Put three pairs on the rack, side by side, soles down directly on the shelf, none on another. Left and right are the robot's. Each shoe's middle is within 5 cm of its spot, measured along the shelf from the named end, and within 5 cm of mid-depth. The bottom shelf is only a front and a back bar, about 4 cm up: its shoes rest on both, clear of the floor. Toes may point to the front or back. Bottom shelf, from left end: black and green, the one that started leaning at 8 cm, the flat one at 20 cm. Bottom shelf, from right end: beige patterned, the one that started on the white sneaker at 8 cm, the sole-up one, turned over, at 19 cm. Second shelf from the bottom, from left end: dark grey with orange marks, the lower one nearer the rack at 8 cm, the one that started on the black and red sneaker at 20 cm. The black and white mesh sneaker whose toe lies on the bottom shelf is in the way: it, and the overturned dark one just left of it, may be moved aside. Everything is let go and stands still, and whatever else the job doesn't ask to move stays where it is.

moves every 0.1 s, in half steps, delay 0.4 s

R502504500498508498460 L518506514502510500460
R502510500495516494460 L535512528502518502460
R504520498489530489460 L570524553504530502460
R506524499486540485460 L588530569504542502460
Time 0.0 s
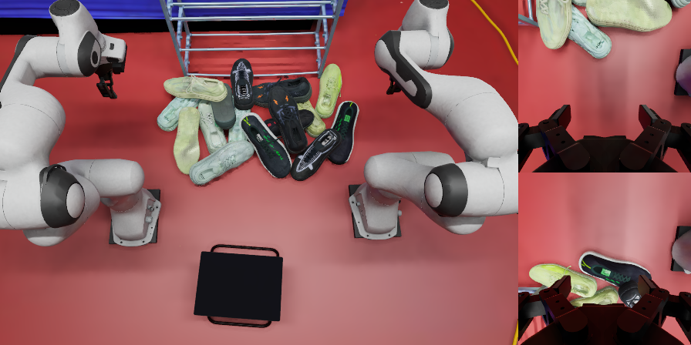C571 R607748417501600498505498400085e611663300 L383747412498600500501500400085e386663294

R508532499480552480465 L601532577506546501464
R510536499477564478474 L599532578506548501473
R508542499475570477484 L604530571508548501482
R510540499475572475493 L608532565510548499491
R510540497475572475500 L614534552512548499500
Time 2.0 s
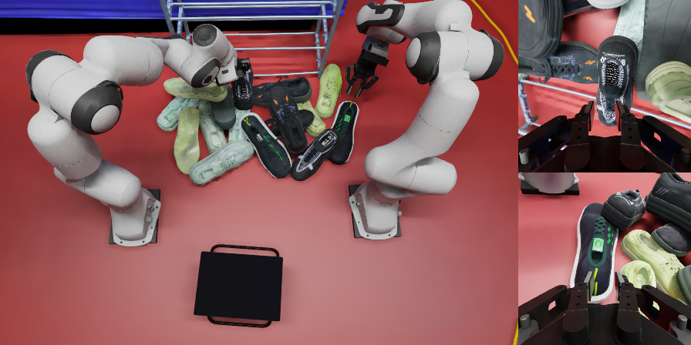C571 R594797436468570436405480525028e618673385 L482775443523593527405528486028e402660352

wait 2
R492506479494498503500 L506522495494500499500
R483512458487496506500 L511544489488502497500
R478518444483496508500 L519562486483506496500
R478518446485496506500 L521560490483506494500
R483514458490498505500 L518544496489502495500
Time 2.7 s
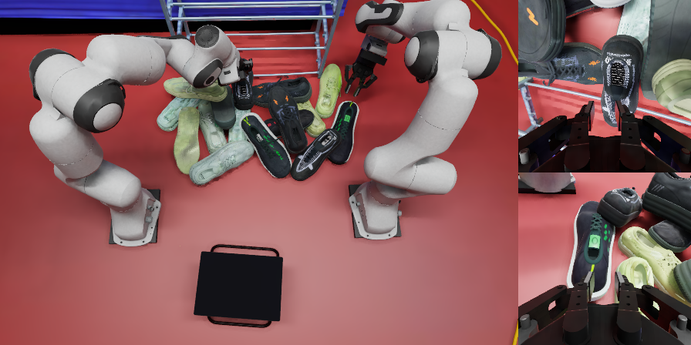C571 R592797437467569435406480527028e618675388 L485776443525593527405528490028e403661354

R487512469496498502500 L514534498494502499500
R490516479 L512526503
R489516477 L512528503
R487518477 L511530507
R489518477 L511532507
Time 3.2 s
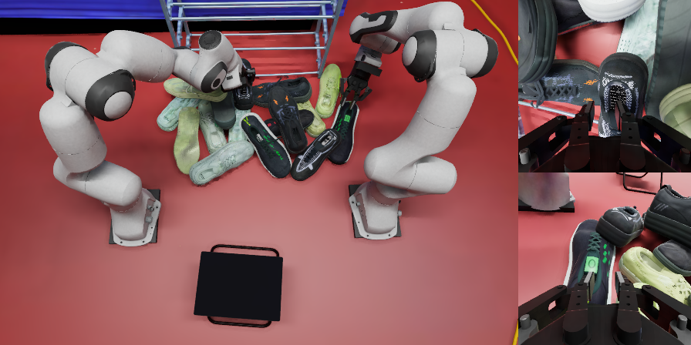C571 R587801424466559426406478526028e617676389 L488789440528595516405530489028e406665363

R490518479 L511528507
R490516479 L511528507
R500512486500500500472 L500520504500500500472
R515508490500500500472 L490514503498500500472
R515506494500500500476 L488508501498500500475
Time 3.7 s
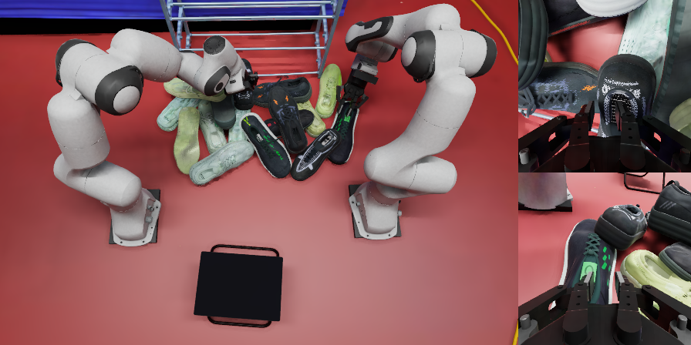C571 R585806418466558426406478526028e616676389 L490796441528595515405529489028e409669368

R504504498500500500485 L496504500500500500484
R500504498500500498488 L502502498500500500493
R502504498500500500488 L500502498500500500494
R502504498500500500488 L500502498498500500494
R502504498
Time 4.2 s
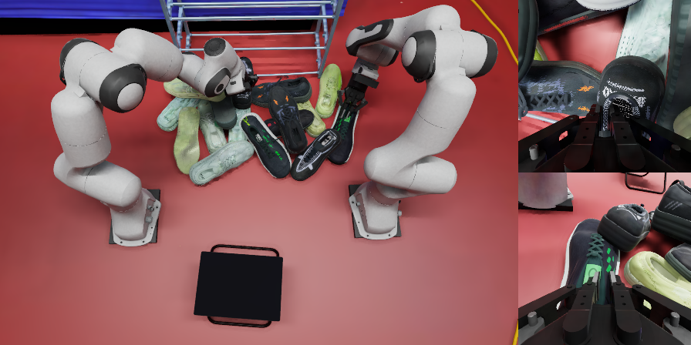C571 R586807416466558426406478526012e617676389 L490799442528595515405530489007e410671370

R502504498
R502504498
R500504498
R500504498
R500504498
R500504498
R500504498
R500504498
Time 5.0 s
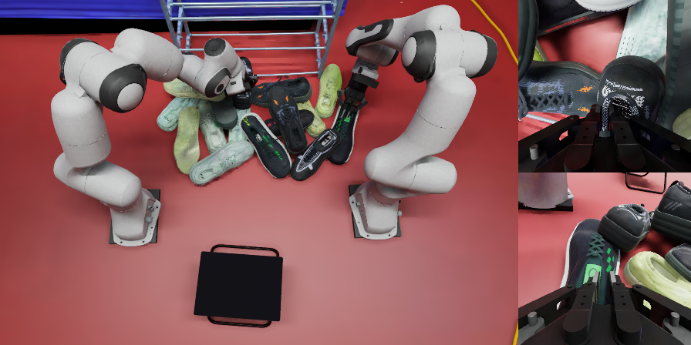C571 R586807416466558426406478526012e617676389 L490799442528595515405530489007e410671370

R500504498
R500504498
R500504498
R515494510 L500476500
R528486521 L500454496
R551484541 L501426490
R560484552 L502412484500498500494
R558486552 L509408451490492501494
R554486548 L516406426480488500494
R555472540502488502490 L520398407476486501494
R560462532504478504490 L516396410478486502494
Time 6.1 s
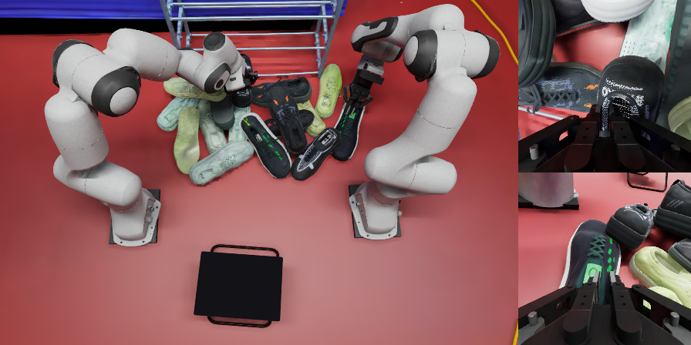C571 R593806421466559427406479527011e619677389 L490791440527595514405529488007e407667364

R566442513511460505490 L488398425480480504494
R570428500515448506490 L467398435481474506494
R576418494519440506490 L421420475489470507494
R574416492519440506490 L394442506497470510494
R578422493519440506490 L375472536503470510494
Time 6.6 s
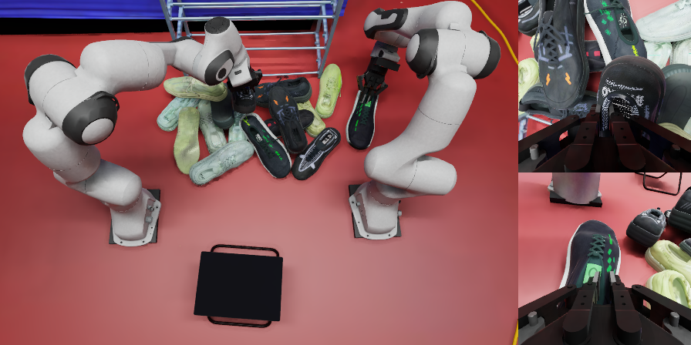C571 R608802431473561425404476515011e621679391 L493767419525597498407523471007e401658345

R578426493519440508490 L376482544505472511494
R570426494519440508490 L378482548509472511494
R564426495517440506490 L376480546509474513494
R540432500515440504490 L376478546509474511494
R523438506513440505490 L376480548507474511494
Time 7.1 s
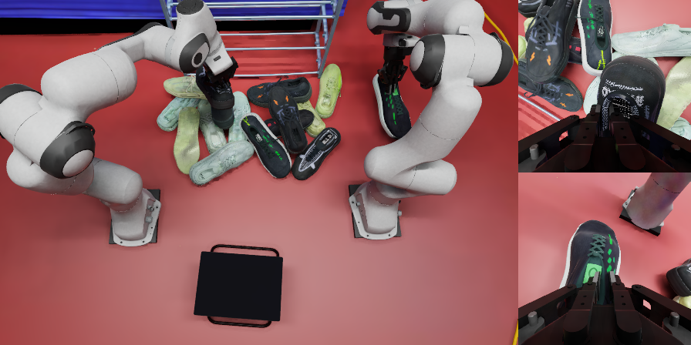C571 R628783431509573432413473459011e617667376 L469752417518598496417513446007e392655326

R491446511509438505490 L377484550507474511494
R473448515507438505490 L377486550509472513494
R448454520504438504490 L381496555511474511494
R438456523504438504490 L384508561513474511494
R425458514502438502490 L391528570513474509494
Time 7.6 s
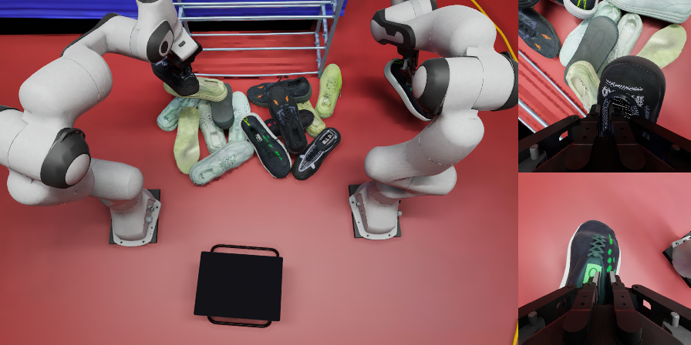C571 R639766432536582456451477416011e611658354 L437749429507600504432508427007e389656319

R420456507502438500490 L398540576515476506494
R406456488502438496490 L410554580517480504494
R397458477499438494490 L416562580519482504494
R389460462499442490490 L429572582519482504494
R391462456499448490490 L433576584518482502494
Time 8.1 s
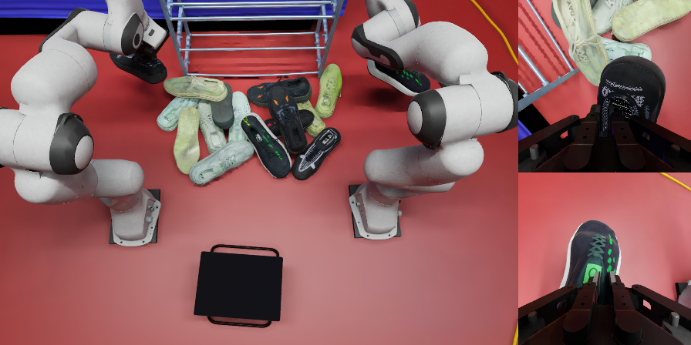C571 R622756437550585485507479403011e605655336 L406753444496599513451509413007e389656324

R396464453499454490490 L435578586518484502494
R402466450499458490490 L433576588518486502494
R421472460499466492490 L435574588518484502494
R436478465499472494490 L435574588520484502494
R462482480498482496490 L442568579518486502494
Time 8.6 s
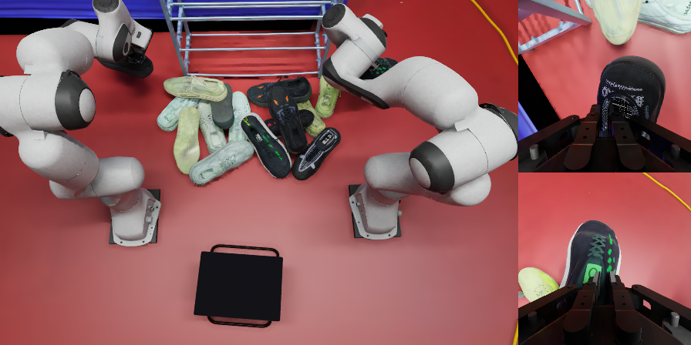C571 R594747429556581514555476420011e604657316 L385773463491597524467520408007e386657346

R472484487500488496490 L449564570516488502494
R489488493 L469548550510492503494
R496492498 L484538534508496503494
R502492500 L494534519506498501494
R500492502 L496534515
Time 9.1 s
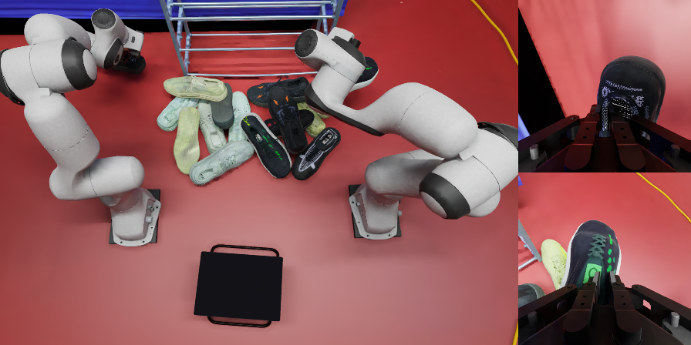C571 R576742421555578529573472437011e606660307 L368795482486592536481533408007e379668372

R500492500 L497532512
R500492500 L501524510
R502492500 L503504510
R500496500 L503494508
L505496506502500500514
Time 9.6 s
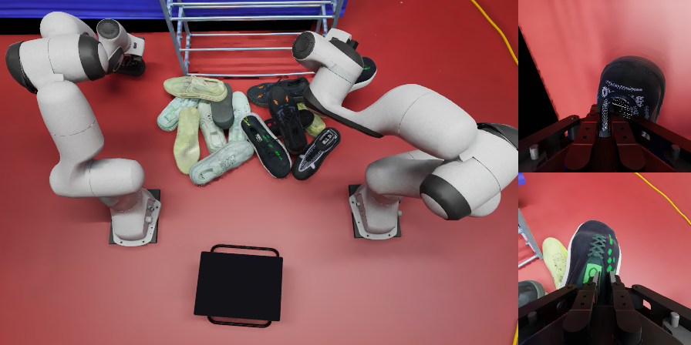C571 R575742420555578529573471439011e606660307 L364807487484591538484536408007e380676383

L505494506502500500514
L505494506502502500513
L503494506502502500505
hold
hold
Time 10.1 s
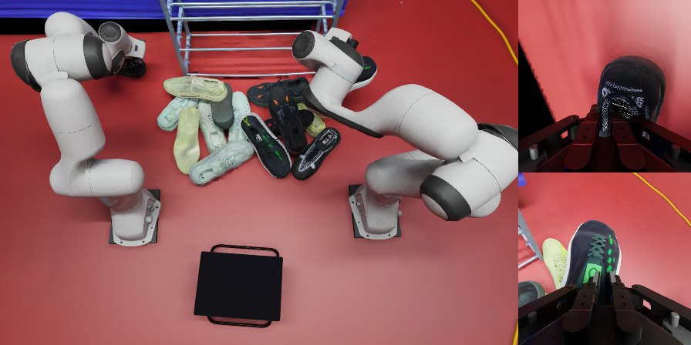C571 R575741420556578530573471439011e607660307 L364810488484591539484536408011e381678386

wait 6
L503476488
L504452477
L508420463
L513410454
L535422438494502503508
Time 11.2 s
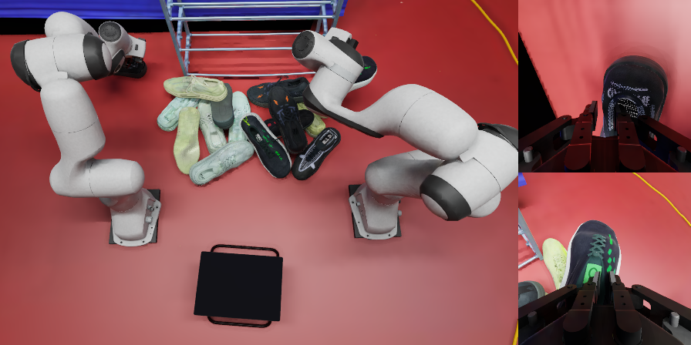C571 R575741420556578530573471439011e607660307 L365809488485590540483537409020e381677384

L554438424490504505508
L579462411487506507505
L586474406487506509500
L590482404485506510500
L588480408485506510500
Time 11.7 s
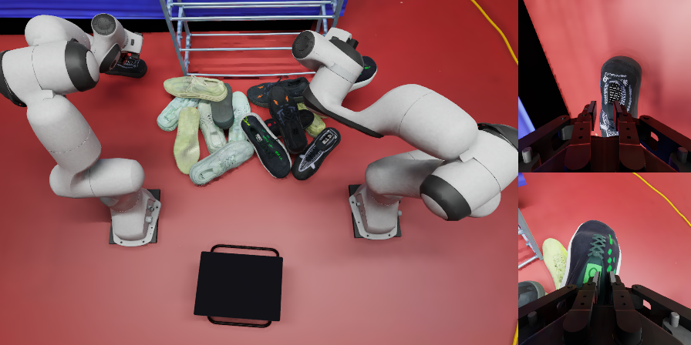C571 R575741420556578530573471439011e607660307 L368791479484590539482537409023e381666369

L591476412485506508500
L597476415487504506500
L607472434490502499500
L616468453493500493500
L617468485498498484500
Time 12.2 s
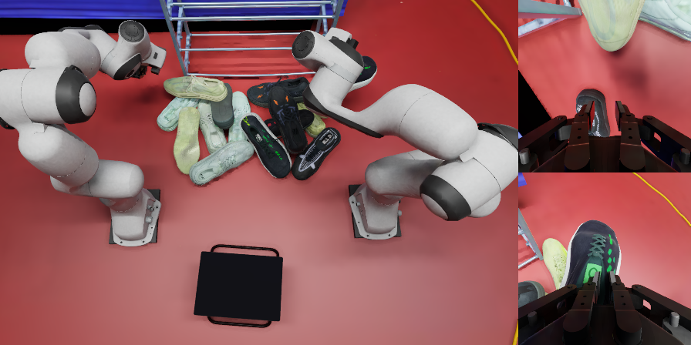C571 R575741420556578530573471439011e607660307 L392783453478593528472522407028e387657346

L613470506500496478500
L593474526503494475500
L580478533504494477500
L555486528504496483500
L542492519503496488500
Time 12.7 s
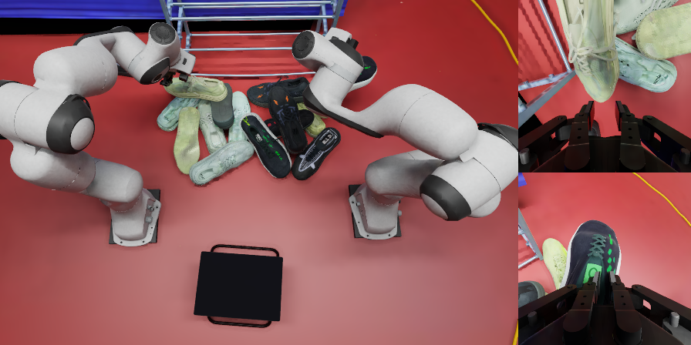C571 R575741420556578530573471439011e607660307 L421775441484596524471519406028e389655335

L521498510501498492500
L509500505
hold
hold
hold
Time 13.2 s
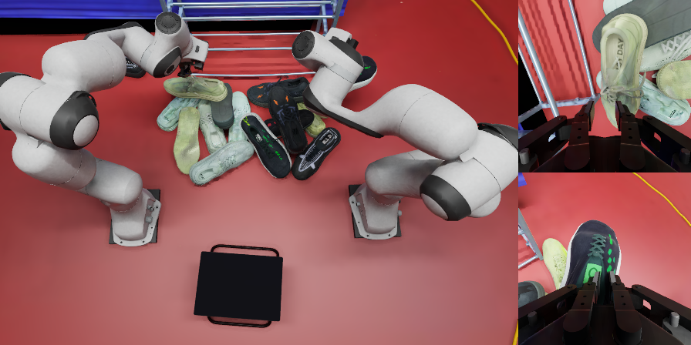C571 R575741420556578530573471439011e607660307 L437770447498596527478526406028e391656338

L512508501499498508500
L522516502498496516500
L545526503498494532500
L555532506498494540500
L561536507499492546500
L561538509499492546500
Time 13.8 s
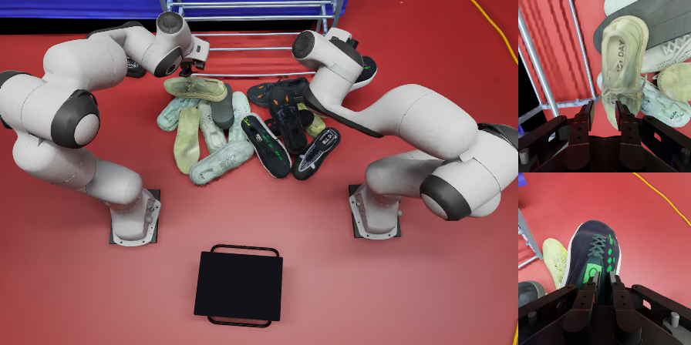C571 R575741420556578530573471439011e607660307 L438771447496596526478525406028e393657341

L551532510499492542500
L549526509500494536500
L525522509501496524500
L509522509500496516500
L489522511501498506500
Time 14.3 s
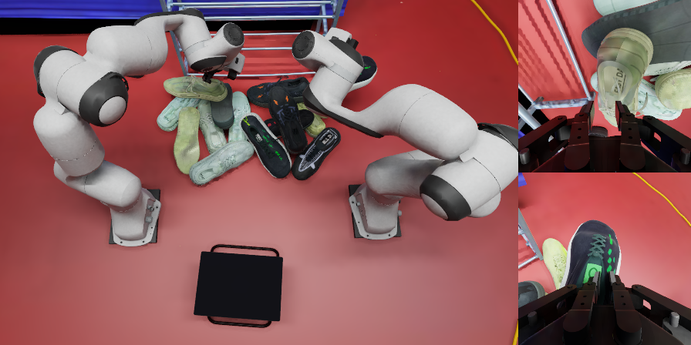C571 R575741420556578530573471439011e607660307 L452781447460589523475514404028e405663359

L485522512
L487522507
L485524506
L485526508
L485524508
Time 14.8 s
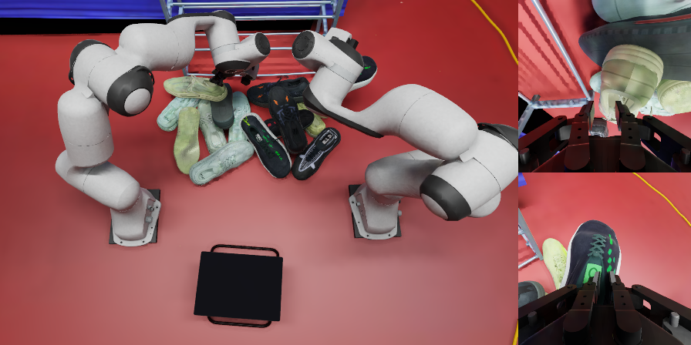C571 R575741420556578530573471439011e607660307 L456787449445581521476509403028e414672369

L490514501500500500472
L495504494500500500472
L499500494500500500475
L500500496500500500484
L500500498502498500490
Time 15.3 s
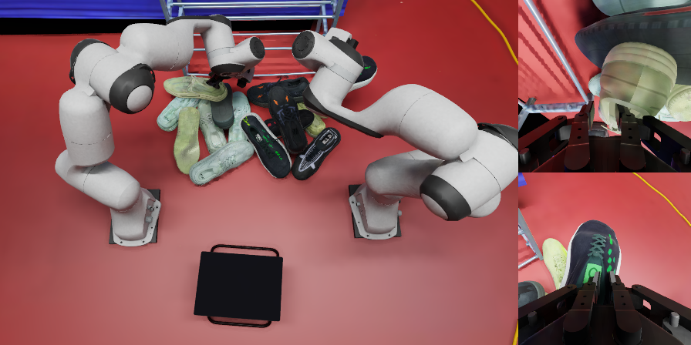C571 R575741420556578530573471439011e607660307 L453793450445581521476509403028e414673371

L500498498502498500490
L500498498500500500490
hold
L501476490
L500454482
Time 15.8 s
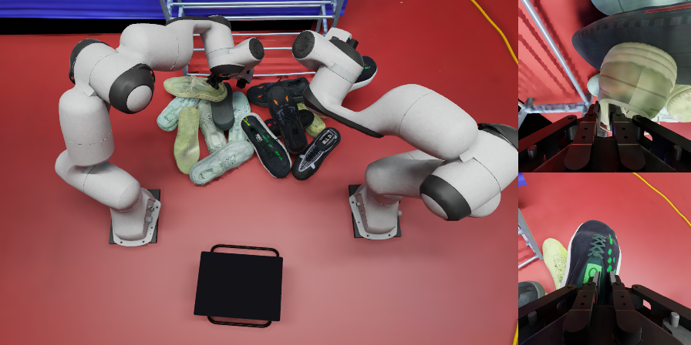C571 R575741420556578530573471439011e607660307 L452793450445581521477509403011e414673371

R478498500498492500490 L493432473
R456496499498484498490 L485428471498500498490
R413492495496470496490 L445438472491496493490
R391490494493462493490 L409444476485494488490
R373490496493458493490 L381446479482494486490
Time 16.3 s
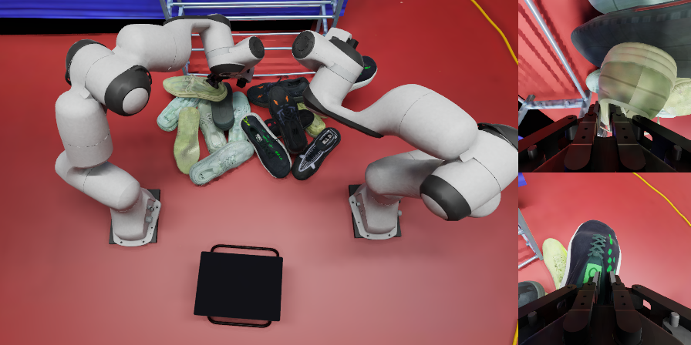C571 R575741420555578530574471439011e606660307 L452788447445581521476509403011e412670367

R375492498493458493490 L383446479484496484490
R375496496491458495490 L389446478486496481490
R374498490490456497490 L388446484486494479490
R374506486488456501490 L385446497489494475490
R376512486486456504490 L388448504491494473490
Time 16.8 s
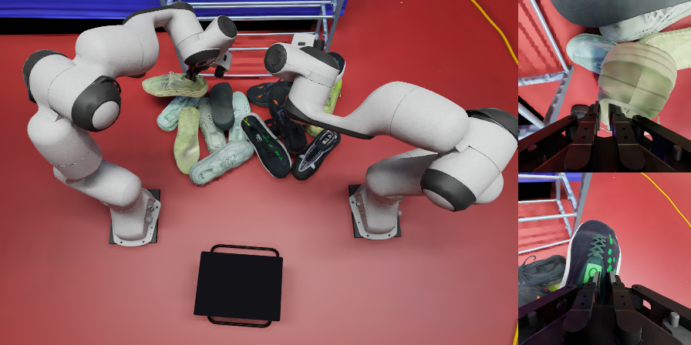C571 R549739419548577543587464467011e604658314 L433772441451587510481501402011e399660351

R377522481485458508490 L389448514497496468490
R377526479483458510490 L388448522500496466490
R377530481485462512490 L391450536504496461490
R380532487485468512490 L396452540506496461490
R386538521500494514490 L414458542506496465490
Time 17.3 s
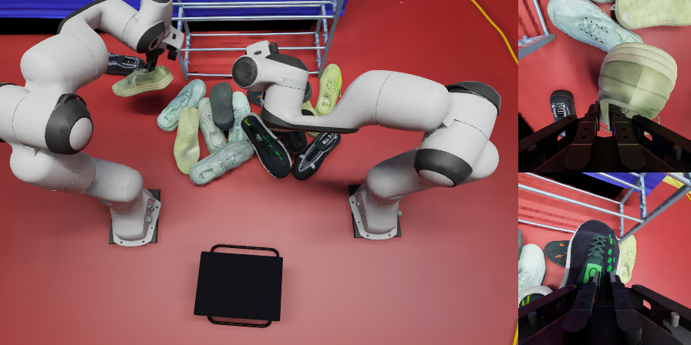C571 R515741415528582550593463509011e598656328 L403758439471596499486494401011e388655333

R395544548514520517490 L428464536507496469490
R422554575522528514490 L453476527504498477490
R446556580519526510490 L464482522502498486490
R480552591517516506490 L487490511
R490556590512506503490 L499494506
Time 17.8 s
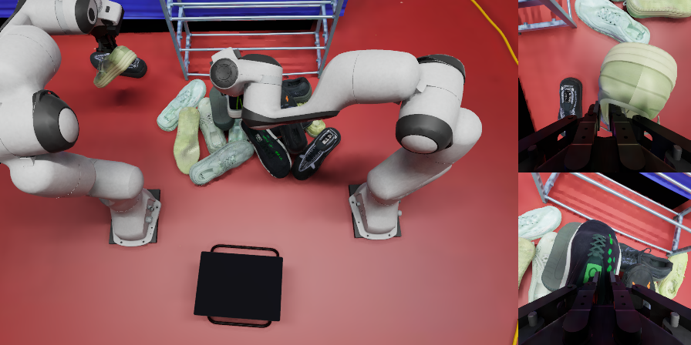C571 R485749415508587548592475530011e589659347 L376746447503600503490503401011e381655328

R499564587508502501490
R504564588508500501490
R501556582510498501490
R502552576510498501490
R501548568512500501490
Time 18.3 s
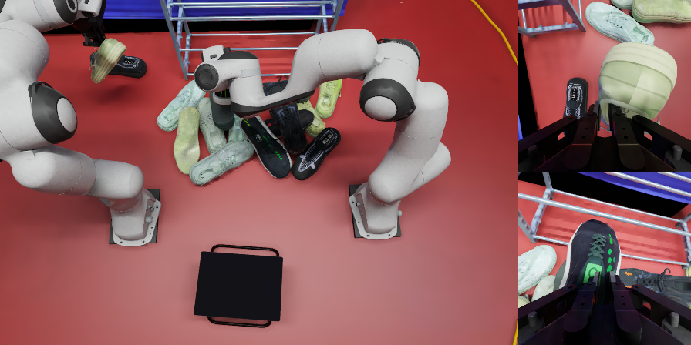C571 R476765437511580558597479511011e576671368 L370743450512599504492505400011e380655331

R503546566514500500490
R505544566518500502490
R503544564520498502490
R501536562522498502490
R498532557522500500490
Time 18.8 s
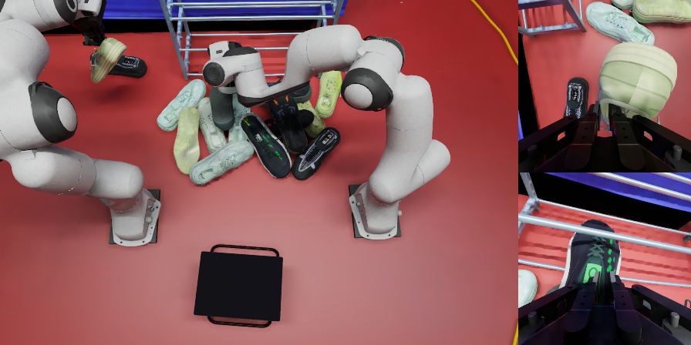C571 R478779456511576565597478509011e571680378 L370743450512599504492505400011e380655331

R496526555524500499490
R496526555526498501490
R495524547522498502490
R498520538516500500490
R495510527508500499490
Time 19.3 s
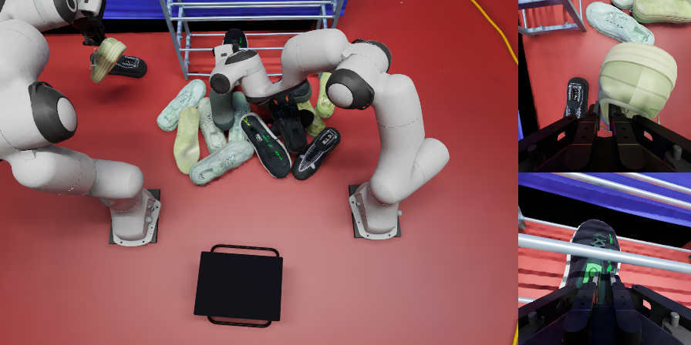C571 R479790473511563577597477505011e565689384 L370743450512599504492505400011e380655331

R494508521
R497506510
R501500508
R501498508500500500514
R501498508500500500511
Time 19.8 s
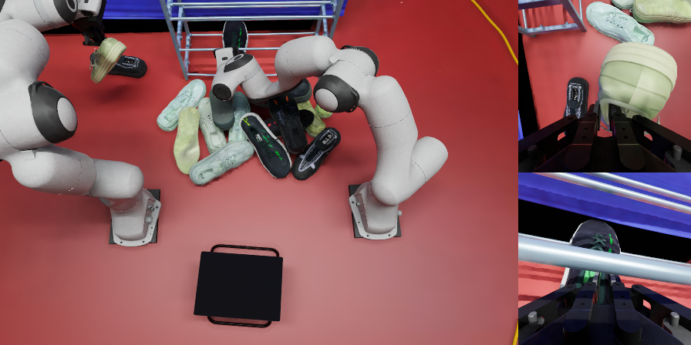C571 R479796484511549587597477501011e560699387 L370743450512599504492505400011e380655331

R501498508500500500511
R500504498
R499506494
hold
hold
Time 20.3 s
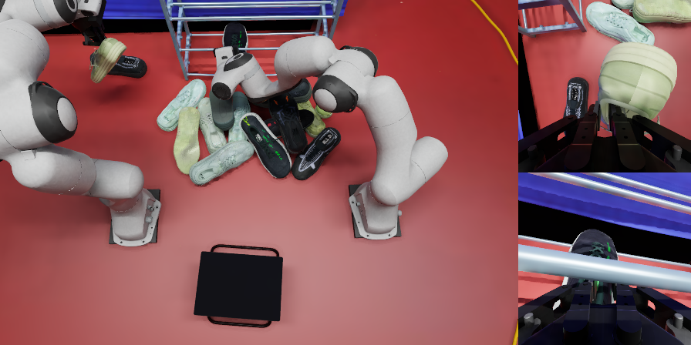C571 R479796486511549587597477501021e560700387 L370743450512599504492505400011e380655331

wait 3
R496488480
R493474458
R490454427
R490446413
R495456402490510505506
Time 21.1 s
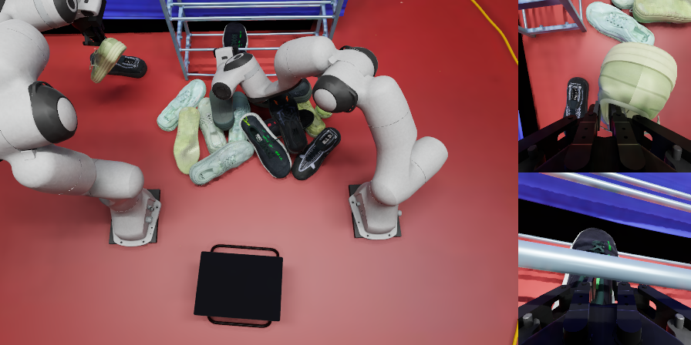C571 R478796485510549586597477501022e560700387 L370743450512599504492505400011e380655331

R499470398483520512506
R501486385470538519500
R504496373463550526500
R519482381471564527500
R533462402487574526500
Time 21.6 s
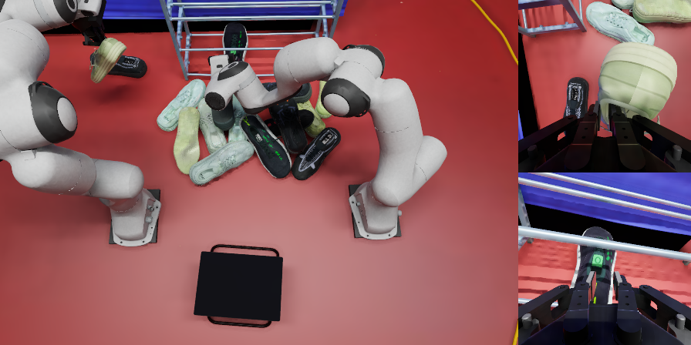C571 R476786465513553584598480498026e561688378 L370743450512599504492505400011e380655331

R546450427504580518500
R548446438511580511500
R550442446517580508500
R551442448515580510500
R553440448515580510500
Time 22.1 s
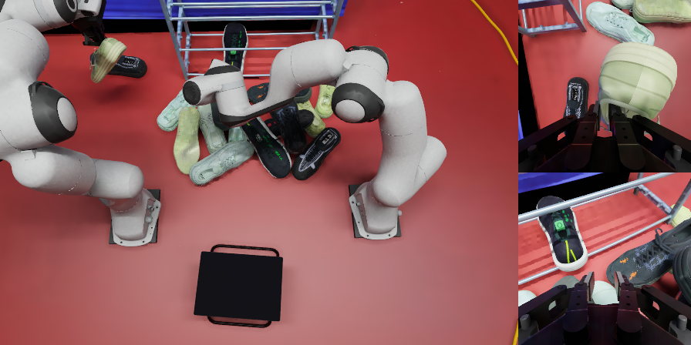C571 R481779436536574557585499447028e563681371 L370743450512599504492505400011e380655331

R550440446515582510500
R548440444515582510500
R548442444515580510500
R528466447513576511500
R510492449511574513500
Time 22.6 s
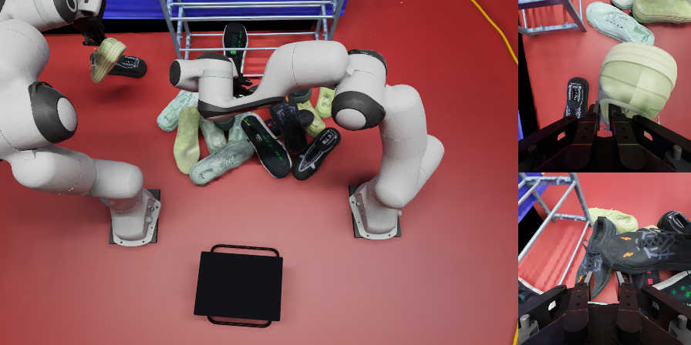C571 R496764421563572529525517404028e562679366 L370743450512599504492505400011e380655331

R471540455507562513500
R447564462506552515500
R428584470506542513500
R425588474503534512500
R430578484501524512500
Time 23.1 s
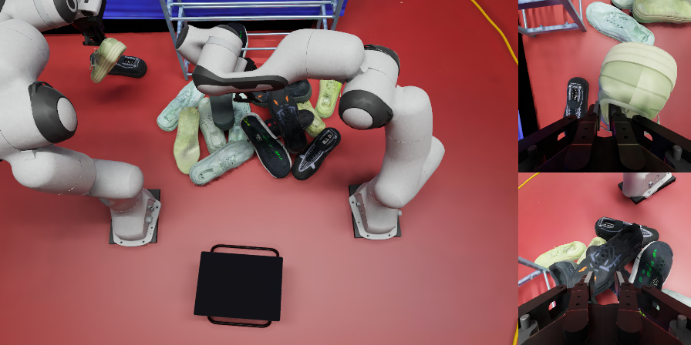C571 R503755407562578492455527415028e565676366 L370743450512599504492505400011e380655331

R438566487501520510500e459532492
R459542492501514506500e468520481
R469528493502508504500
R484512498
R497504506
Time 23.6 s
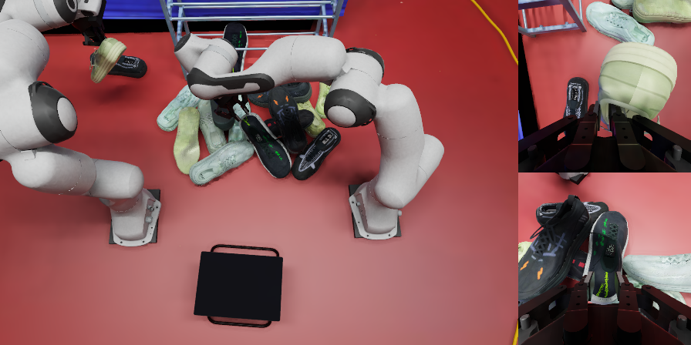C571 R486775399547585475427522436028e559683370 L370743450512599504492505400011e380655331

R501500506
hold
hold
hold
R513512487496502496500
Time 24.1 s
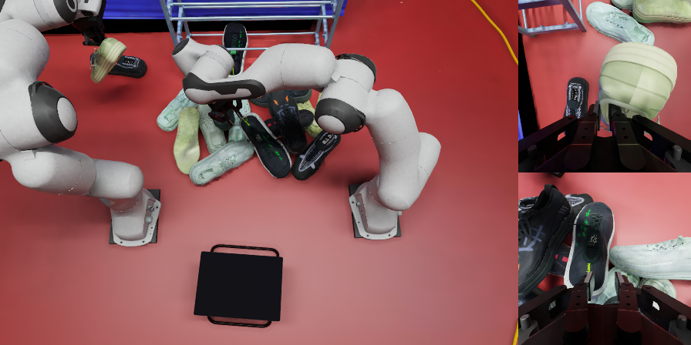C571 R481780398544586474423521440028e555686368 L370743450512599504492505400011e380655331

R527524473491504493500
R538534464489504489500
R540534461489504489500
R531526470491502493500e491492475
R522522479e491492469
R515520486
R516522484
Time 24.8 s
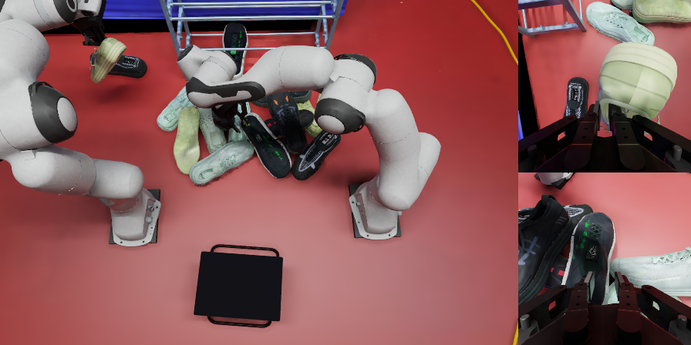C571 R487786392548581467423522440028e555686367 L370743450512599504492505400011e380655331

R519526492
R515524492e494496479
R513522489e489496473
R513522489
R516512498500502500472
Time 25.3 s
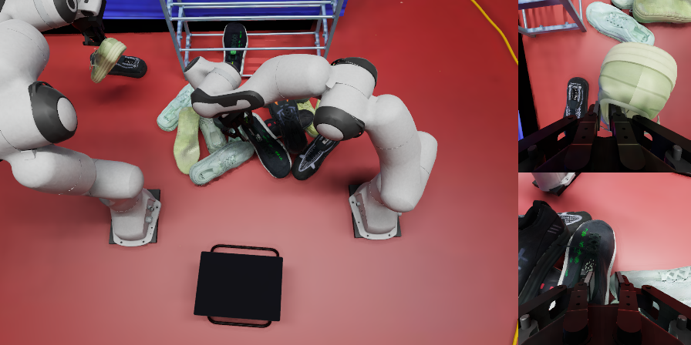C571 R492791387550579465423522440028e554685363 L370743450512599504492505400011e380655331

R517500512498502500472
R509496511498500500476e499496488
R504500504500500500485e494500485
R502502500502500498491
R502502502500500500491
